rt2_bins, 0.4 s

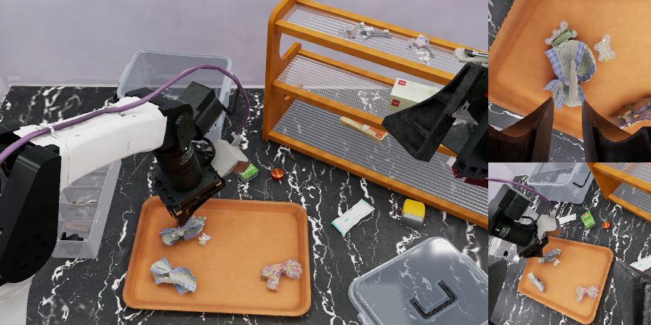R 262 -205 362, 88 43 -21, 28 -82 -49, 92. L 340 109 61, 9 -14 -99, -83 -56 0, 23. Camera -115 -3 734, 65 0 -76, 1 -100 0

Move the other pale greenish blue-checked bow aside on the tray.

0 128 128 128 128 128 128 0 128 128 122 127 128 128 193
